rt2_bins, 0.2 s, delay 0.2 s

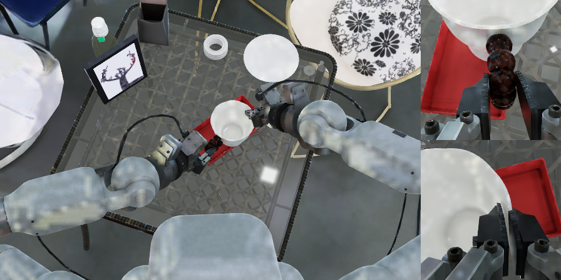R 521 -103 126, 44 40 -80, 45 -87 -19, 7. L 435 -6 115, 50 -50 -71, -70 -71 1, 18. Camera -76 6 1407, 38 -1 -92, -3 -100 0

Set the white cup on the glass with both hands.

0 117 123 125 128 127 128 255 117 123 125 128 127 128 255
